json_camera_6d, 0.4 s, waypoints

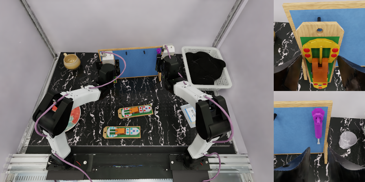R 138 -170 915, -10 -70 71, 99 -8 6, 31. L -161 -147 924, -10 -74 66, 99 -6 9, 68. Camera 889, 2 -54 -84
{"right": {"position": [0.138, -0.170, 0.915], "rotation": [-0.012, -0.713, -0.701, 0.995, -0.080, 0.065], "gripper": 0.031}, "left": {"position": [-0.161, -0.147, 0.924], "rotation": [0.025, -0.668, -0.744, 0.994, -0.061, 0.089], "gripper": 0.068}}

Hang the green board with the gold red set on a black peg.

{"right": {"position": [0.138, -0.170, 0.915], "rotation": [-0.012, -0.712, -0.702, 0.995, -0.080, 0.065], "gripper": 0.031}, "left": {"position": [-0.162, -0.152, 0.929], "rotation": [0.026, -0.670, -0.742, 0.994, -0.062, 0.091], "gripper": 0.056}}
